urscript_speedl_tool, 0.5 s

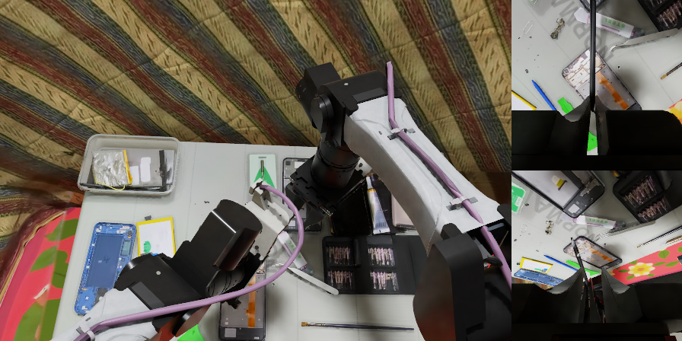R 81 673 269, -9 99 -12, 69 -2 -72, 23. L -14 702 194, 39 80 45, 76 0 -65, 5. Camera 784, 1 89 46, 100 -1 0

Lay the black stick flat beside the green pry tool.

speedl(in_tool([-0.026, 0.043, 0.038, -0.15, 0.10, -1.28]), a=5) # right
rq_move(161) # right
speedl(in_tool([-0.211, -0.086, -0.084, 0.46, 0.12, -0.55]), a=5) # left
rq_move(255) # left
